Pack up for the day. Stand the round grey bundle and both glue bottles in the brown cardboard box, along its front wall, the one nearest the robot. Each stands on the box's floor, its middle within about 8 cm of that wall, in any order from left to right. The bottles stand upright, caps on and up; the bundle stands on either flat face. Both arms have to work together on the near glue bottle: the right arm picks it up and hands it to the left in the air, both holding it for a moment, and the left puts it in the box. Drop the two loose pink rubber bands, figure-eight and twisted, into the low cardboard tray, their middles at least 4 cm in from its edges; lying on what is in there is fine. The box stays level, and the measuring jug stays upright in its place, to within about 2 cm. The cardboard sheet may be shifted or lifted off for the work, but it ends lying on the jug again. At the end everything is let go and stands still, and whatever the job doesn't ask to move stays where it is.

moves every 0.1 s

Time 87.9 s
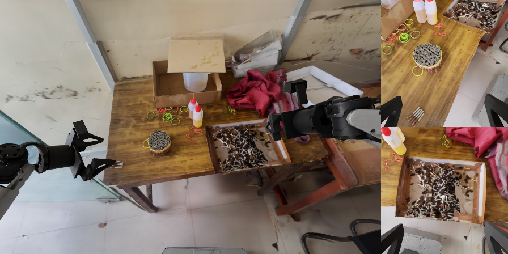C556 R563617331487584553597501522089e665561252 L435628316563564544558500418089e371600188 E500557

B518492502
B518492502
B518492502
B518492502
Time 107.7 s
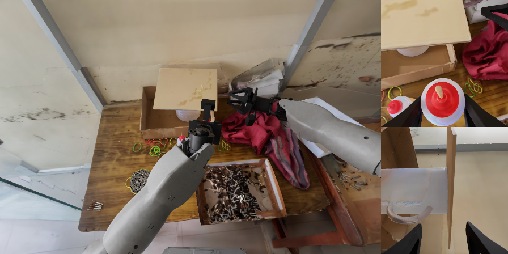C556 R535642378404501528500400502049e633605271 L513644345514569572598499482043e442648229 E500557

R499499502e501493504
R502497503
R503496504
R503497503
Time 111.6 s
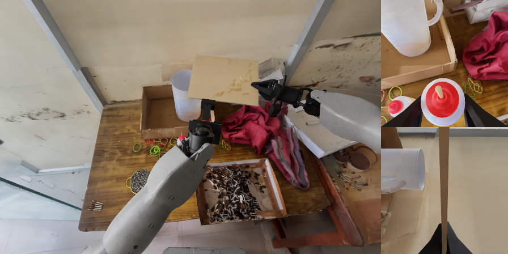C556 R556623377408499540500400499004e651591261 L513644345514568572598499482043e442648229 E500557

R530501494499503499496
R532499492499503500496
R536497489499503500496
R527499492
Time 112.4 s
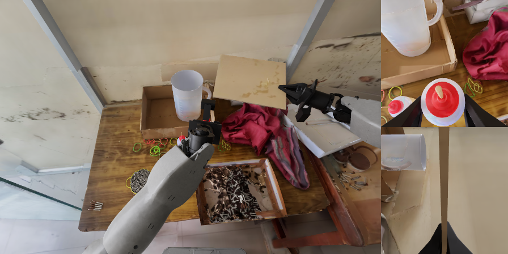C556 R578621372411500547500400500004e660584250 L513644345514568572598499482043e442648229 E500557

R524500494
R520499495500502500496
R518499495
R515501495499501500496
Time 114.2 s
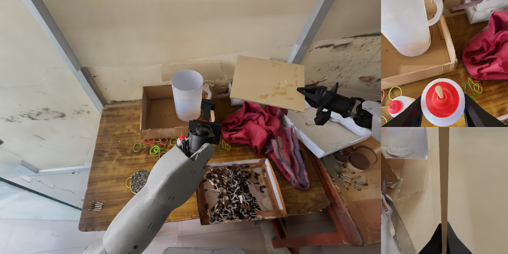C556 R592621369414500550500400500004e665580244 L513644345514568572598499482043e442648230 E500557

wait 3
L499499510
L499499520
L497498532
L497496539
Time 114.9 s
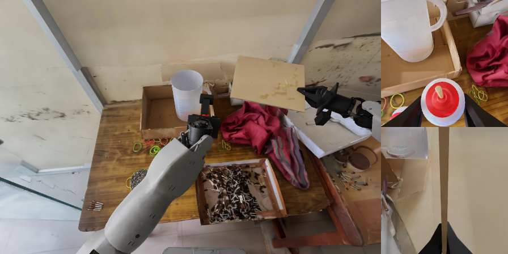C556 R592621369414500550500400500004e665580243 L512644353513569572598500483043e442647235 E500557

L498496532
L499496532
L500496534e496487532
L498498537e494485534
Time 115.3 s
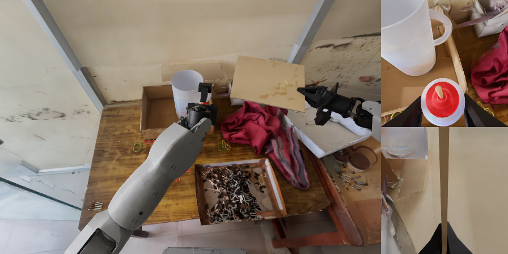C556 R592621369414500550500400500004e665580243 L511645363513569571598499483043e443644245 E500557

L496499539
L495506538500500501490
L495509532
L497518519e488488515
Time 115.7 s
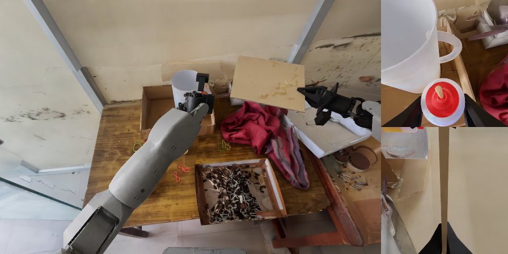C556 R592621369414500550500400500004e665580243 L510647377513570571598500482043e441639255 E500557

L500528509e485492507
L498527504
L495528502
L497526502
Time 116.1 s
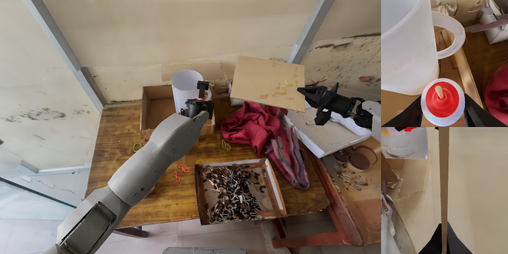C556 R592621369414500550500400500004e665580243 L510658379513569571598500482043e437637257 E500557

L499525501
L498516501
L499514500e493496502
L501513500e493495503
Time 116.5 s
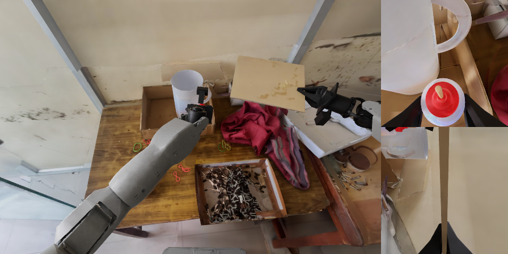C556 R592621369414500550500400500004e665580243 L511666379513569571598500482043e436637256 E500557

L498511502
L497509502
L498507502
L500507501
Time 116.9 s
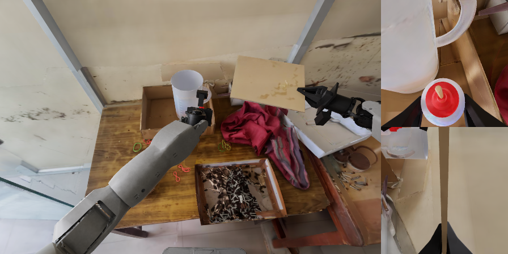C556 R592621369414500550500400500004e665580243 L510669379513569571598500482043e435637257 E500557

L500507501
L500507501
L501507500
L500504501
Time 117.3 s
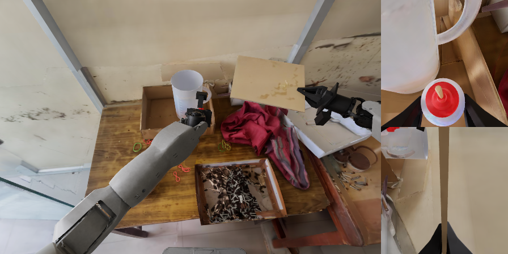C556 R592621369414500550500400500004e665580243 L510672380513569571598500482043e435637257 E500557

Le496496502
Le496496502
L499498501
hold
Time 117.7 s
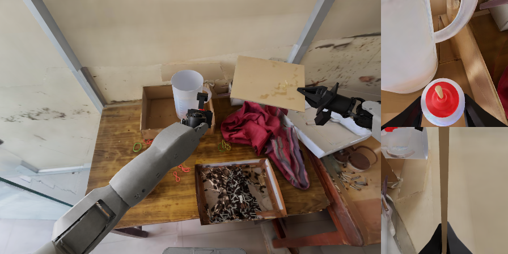C556 R592621369414500550500400500004e665580243 L510673379513569571598500482043e435637257 E500557

hold
L500499500500500499520
L500499499500500499520
L500499499500500500515
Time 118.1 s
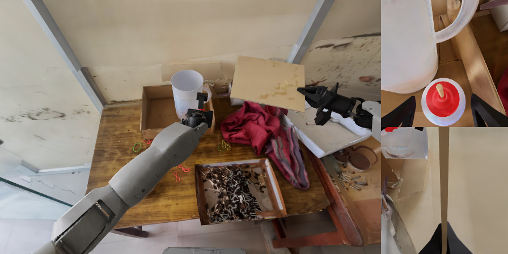C556 R592621369414500550500400500004e665580243 L510673379513569571598500482060e434637257 E500557

hold
L499490491
L498482482
L495471470
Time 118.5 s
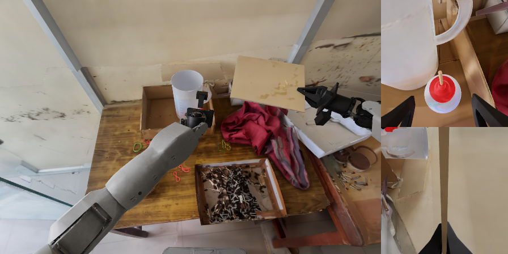C556 R592621369414500550500400500004e665580243 L510667376513568572598500482061e432637254 E500557

L492468461
L488467455499500500507
L483468453499499500507
L482476458
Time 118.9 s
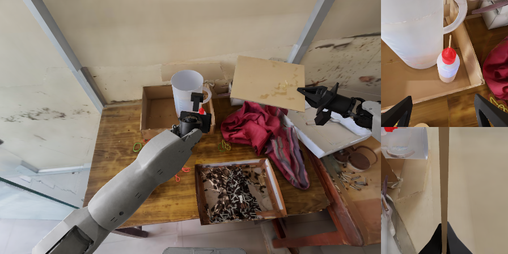C556 R592621369414500550500400500004e665580243 L504652360513568572599499484067e426639244 E500557

L483485464499499500500
L482489468499498500500
L488493477
L488500476499499501500
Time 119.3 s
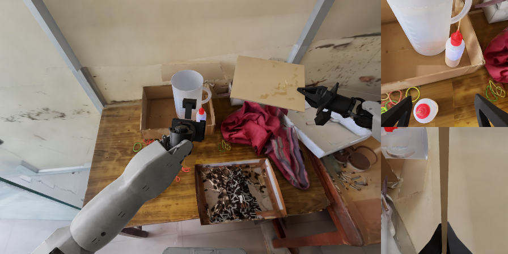C556 R592621368414500550500400500004e665580243 L498648349511569572599499485067e420640234 E500557

L483506472499498501500
L482509466499498500500
L489510473
L489511481499499501500e492499477
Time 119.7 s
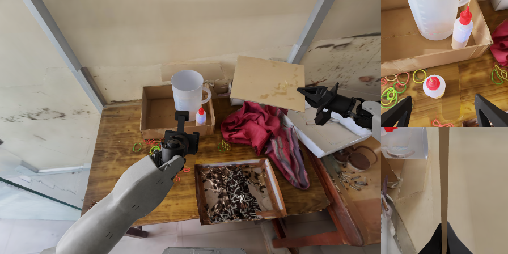C556 R592621369414500550500400500004e665580243 L492651338510570571599499487067e416640224 E500557

L491510486e496500480
L493509486500498500500
L494510486
L495507489
